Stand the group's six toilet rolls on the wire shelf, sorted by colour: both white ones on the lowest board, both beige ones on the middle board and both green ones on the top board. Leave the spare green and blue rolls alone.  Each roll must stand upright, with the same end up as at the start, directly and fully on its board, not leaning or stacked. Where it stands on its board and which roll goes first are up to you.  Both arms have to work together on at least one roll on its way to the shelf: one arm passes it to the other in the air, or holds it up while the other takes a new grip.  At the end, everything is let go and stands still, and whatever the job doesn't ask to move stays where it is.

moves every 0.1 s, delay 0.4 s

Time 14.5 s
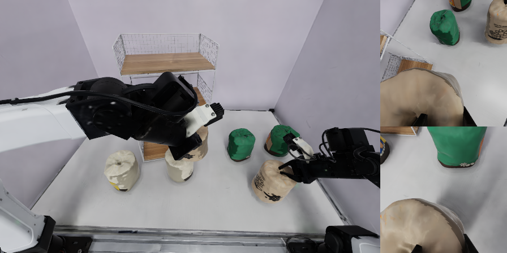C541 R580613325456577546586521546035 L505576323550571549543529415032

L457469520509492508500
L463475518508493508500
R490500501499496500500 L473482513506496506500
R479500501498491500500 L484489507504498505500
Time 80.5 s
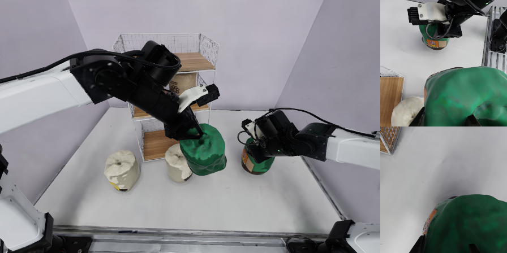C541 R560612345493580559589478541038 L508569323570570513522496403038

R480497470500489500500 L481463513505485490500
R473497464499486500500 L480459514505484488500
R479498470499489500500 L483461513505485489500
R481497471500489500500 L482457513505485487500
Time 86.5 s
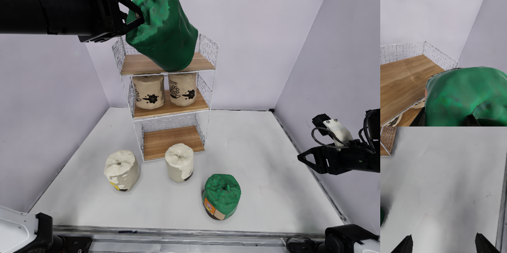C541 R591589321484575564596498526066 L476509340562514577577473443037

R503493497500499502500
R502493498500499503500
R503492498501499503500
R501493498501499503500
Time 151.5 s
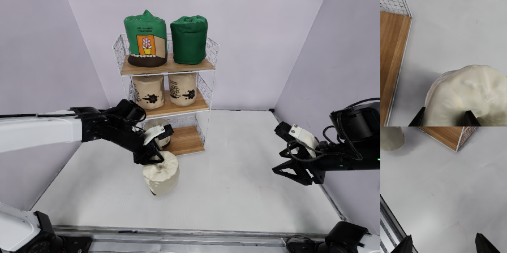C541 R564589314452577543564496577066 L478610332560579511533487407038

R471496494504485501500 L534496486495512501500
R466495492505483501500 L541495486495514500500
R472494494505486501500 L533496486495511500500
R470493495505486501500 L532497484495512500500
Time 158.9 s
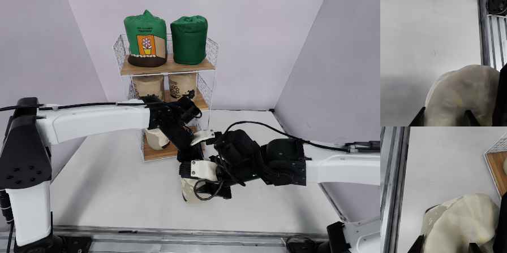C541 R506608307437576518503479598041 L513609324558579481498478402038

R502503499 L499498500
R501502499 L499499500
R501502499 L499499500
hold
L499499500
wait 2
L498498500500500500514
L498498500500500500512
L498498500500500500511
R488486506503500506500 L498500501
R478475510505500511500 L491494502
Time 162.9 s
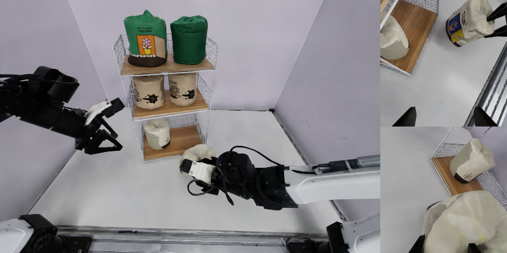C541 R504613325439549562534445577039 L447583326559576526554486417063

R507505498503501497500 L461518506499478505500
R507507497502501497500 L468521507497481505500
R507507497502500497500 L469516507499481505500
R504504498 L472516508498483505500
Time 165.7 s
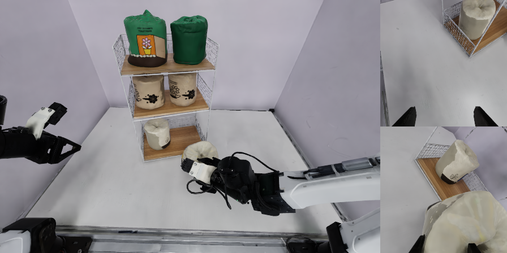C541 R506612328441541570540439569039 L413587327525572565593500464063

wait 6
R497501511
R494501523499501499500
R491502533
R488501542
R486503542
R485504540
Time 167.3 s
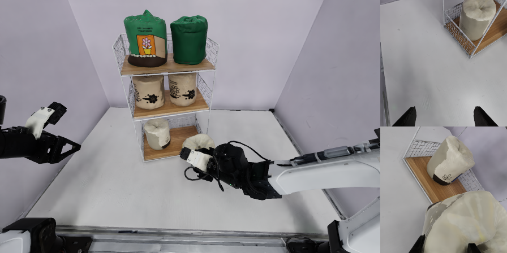C541 R504612339443542570541440569039 L412586327525572565593500464063

R486504540
R487506541
R488507539498499497500
R489509538498499497500
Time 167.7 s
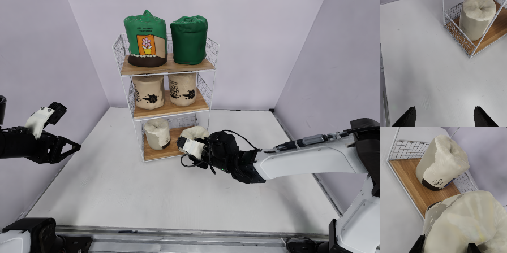C541 R500612351442541570541440569039 L413586327525572565593500464063

R492510526498499497500
R494513517498498497500
R497517510498498497500
R496518509498499498500
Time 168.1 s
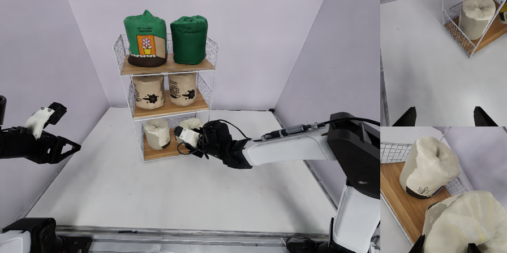C541 R497611363442540571542440568039 L413587327525572565593500464063

R497518510
R497513510
R497505510
R496500510501500501514
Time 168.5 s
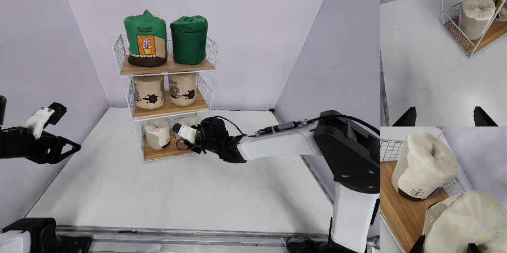C541 R496613367442541570540440569039 L413587327525572565593500464063

R496498511501500501508
R496499511501500501516
R497503510499500501509
R499507511498500499508
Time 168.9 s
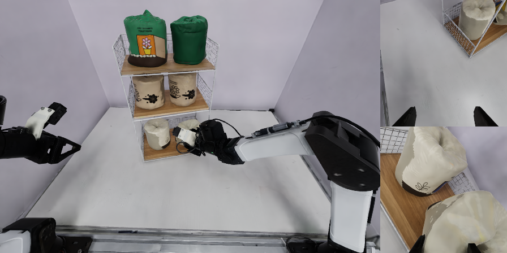C541 R496618367443544569538440570041 L413587327525572565593500464063

R500507513497500498500
R502507510497501498500
R504510504496500497500
R506516498495500496500
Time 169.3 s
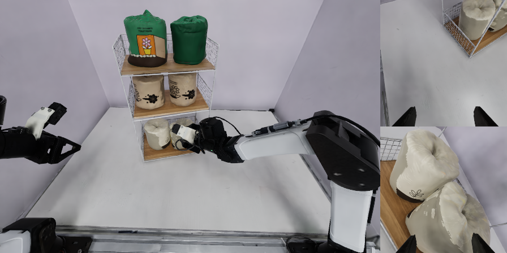C541 R495614368441540570540439568058 L413587327525572565593500464063

R508515496495500496500
R510514494495500496500
R511512492495500496500
R510508493496500497500
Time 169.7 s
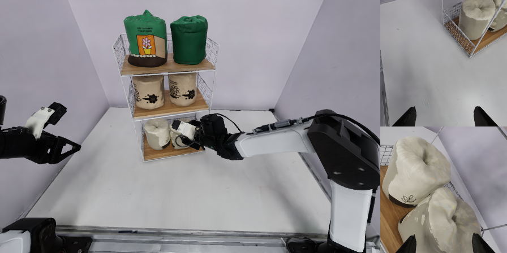C541 R495611371441537571541438567059 L413587327525572565593500464063

R507505496496500497500
R506506497496500497500
R505509498496500497500
R505510498496500497500
R505510498496500497500
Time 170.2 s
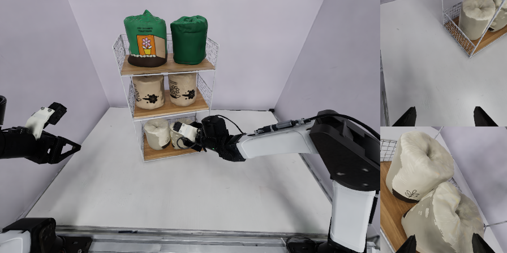C541 R496612369441539571541438568059 L413587327525572565593500464063

R505510498496500497500
R504508498496500498500
R504506499497500498500
R503503500
hold
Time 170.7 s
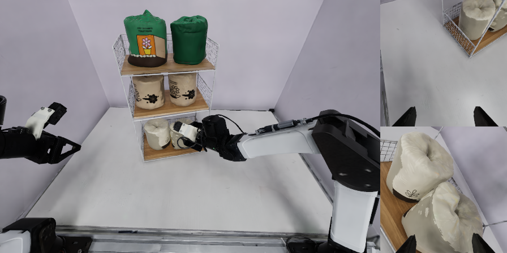C541 R497612369441540570540439568059 L413587327525572565593500464063

hold
hold
hold
R506499487
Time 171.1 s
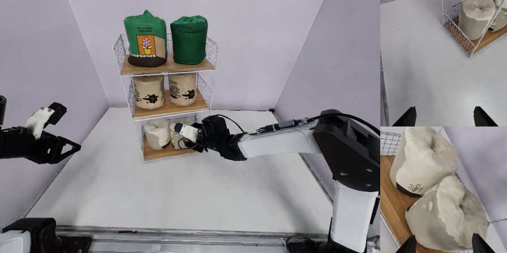C541 R498614368442543569538440570059 L413587327525572565593500464063

R513498473
R511497475
R510490474502501503500
R508487471502500504500
R511493469
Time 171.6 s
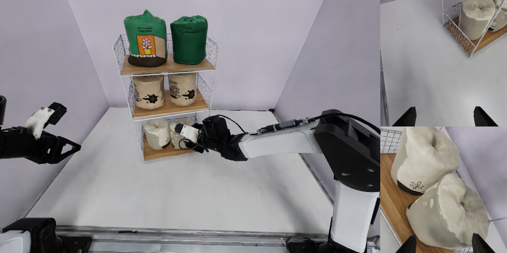C541 R500615367443545568538440571059 L413587327525572565593500464063

R519490473496501502500
R524485479493502502500
R532488479488502500500
R525496483489501498500
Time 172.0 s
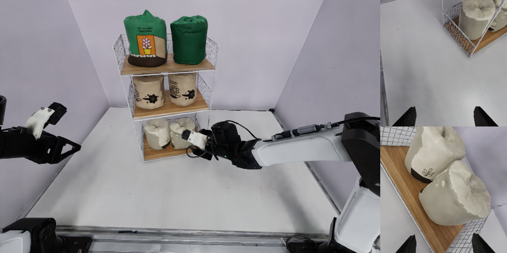C541 R506615358443547567537442572059 L413587327525572565593500464063

R530504486487502497500
R533511486485503496500
R541512483482504496500
R531508487486503497500
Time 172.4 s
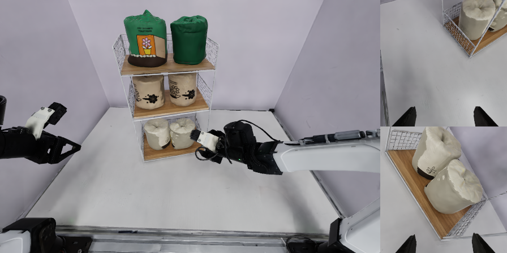C541 R513607350441547566540446574059 L413587327525572565593500464063

R531505486487504499500
R532508485486504498500
R540510483483506498500
R531507487487505498500
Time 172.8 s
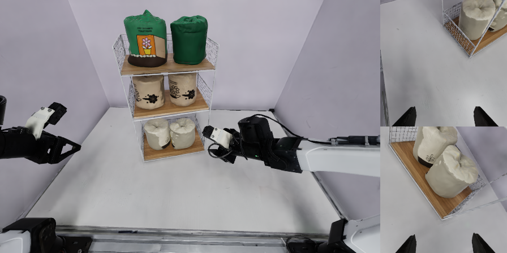C541 R524604347444554563543453578059 L413587327525572565593500464063

R530506486487506499505
R532509484486506499505
R540509484484508500500
R531508487487507500500
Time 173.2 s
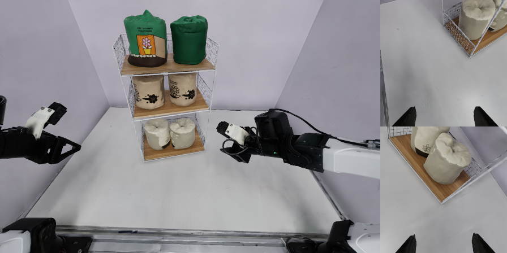C541 R535601344447558561548461579059 L413587327525572565593500464063

R529507486487508500500
R530509484486508500500
R538507484484511501500
R530506488488509501500
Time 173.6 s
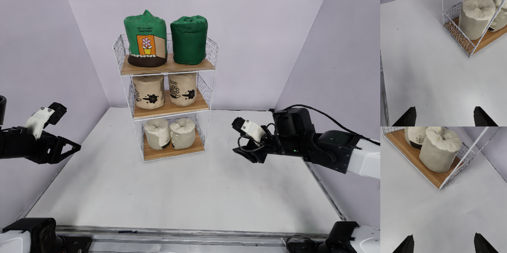C541 R546598341450561561556469577063 L413587327525572565593500464063

R528504487488509501500
R528503486488510502500
R534501487488512502500
R538495486489515503500
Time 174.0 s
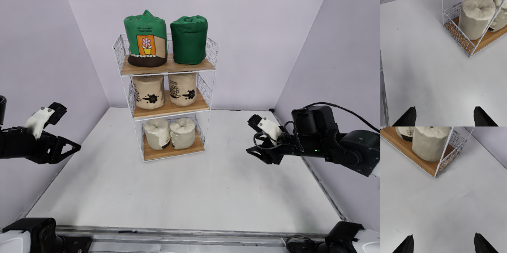C541 R557596338454565561564477573063 L413587327525572565593500464063

R537492485490516504500
R530493487490514504500
R531492487491515504500
R532492486491517504500
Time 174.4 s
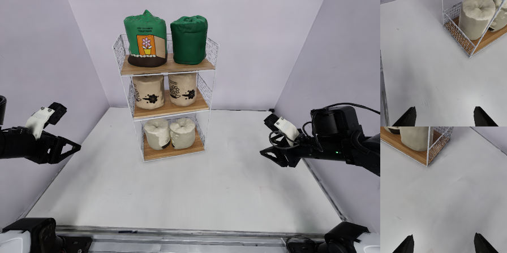C541 R567595334460568562574484566063 L413587327525572565593500464063

R526494489492514504500
R525493489493514504500
R522494490493513503500
R522494491493513503500
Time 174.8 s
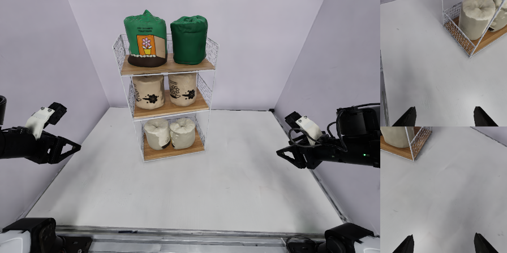C541 R579592330469570565585490552063 L413587327525572565593500464063

R515495494494509502500
R512496495495508502500
R509496496496507502500
R510495497496507502500
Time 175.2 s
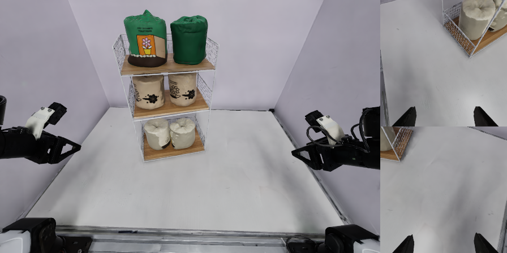C541 R588588325477570568593494537063 L413587327525572565593500464063

R510494499497506502500
R509494500497506501500
R507495500497505501500
R506495499497504501500
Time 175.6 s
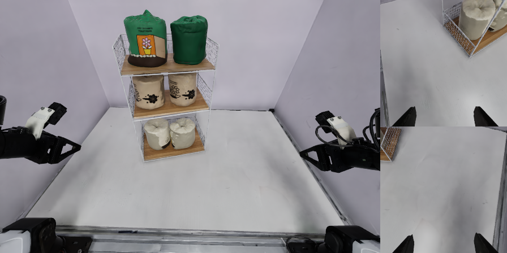C541 R593588323482571568596497528063 L413587327525572565593500464063

R508495500498505501500
R506496501498504501500
R502496502
R500496503
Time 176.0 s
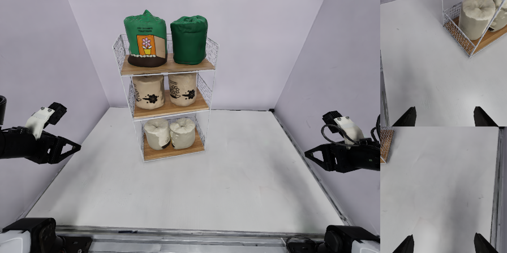C541 R595587322486572568598499522063 L413587327525572565593500464063

R500496504
R500496504
R499497504
R499498504
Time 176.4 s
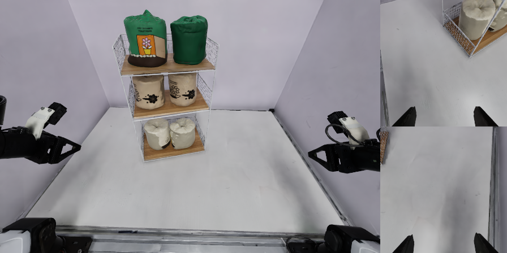C541 R597587321488572568598499518063 L413587327525572565593500464063

R499501503
R499501502
hold
hold
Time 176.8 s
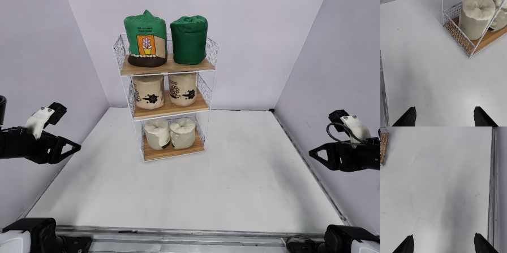C541 R597585321488572568598499518063 L413587327525572565593500464063

hold
hold
hold
hold
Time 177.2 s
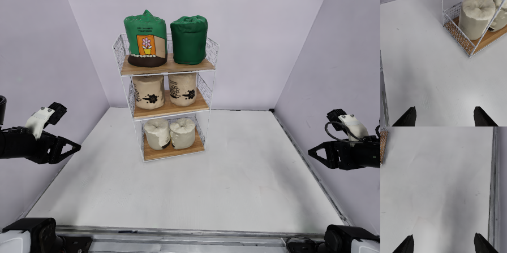C541 R597586322488573567598500517063 L413587327525572565593500464063

hold
hold
hold
hold
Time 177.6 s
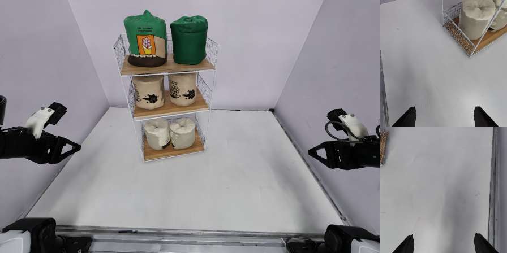C541 R597586322488573567598500517063 L413587327525572565593500464063

hold
hold
hold
hold
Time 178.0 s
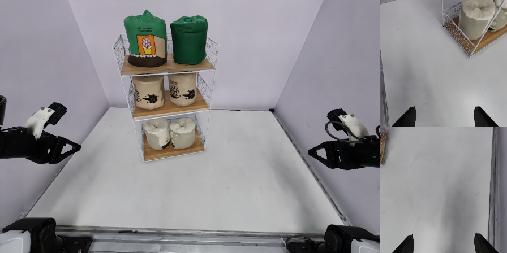C541 R597586322488573567598500517063 L413587327525572565593500464063

hold
hold
hold
hold
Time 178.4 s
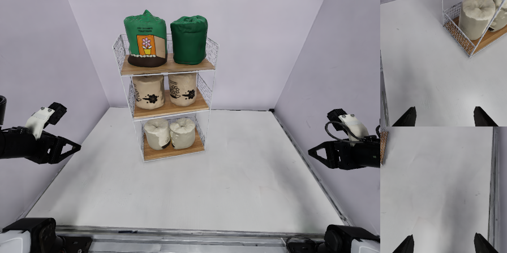C541 R597586322488573567598500517063 L413587327525572565593500464063

done
